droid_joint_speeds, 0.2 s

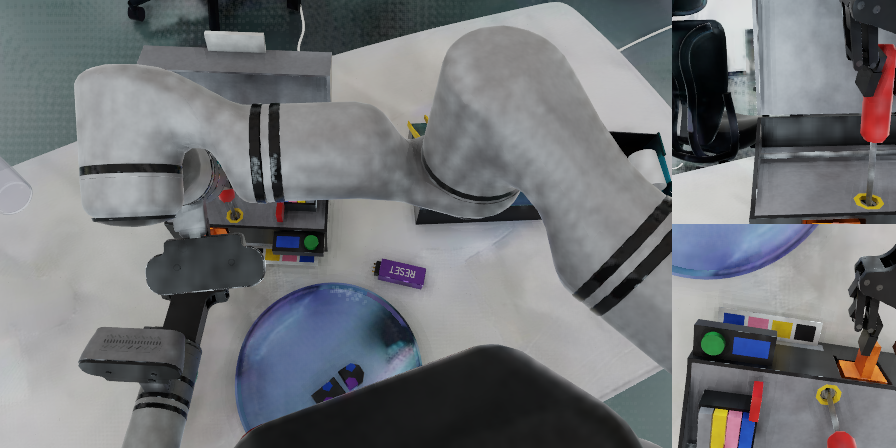R joints 104 110 -129 -51 56 89 -95, 438 41 185, 45 -9 -89, 21 98 1, 20. L joints 17 -118 127 90 141 -6 -150, 395 97 84, 89 -36 -28, -38 -92 0, 27. Camera 101 10 725, 40 -14 -91, -34 -94 0

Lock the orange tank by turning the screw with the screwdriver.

[0.60, 0.40, 0.13, 1.26, 0.08, -0.01, 0.15, 0.90, 0.00, 0.00, 0.00, 0.00, 0.00, 0.00, 0.00, 0.56]
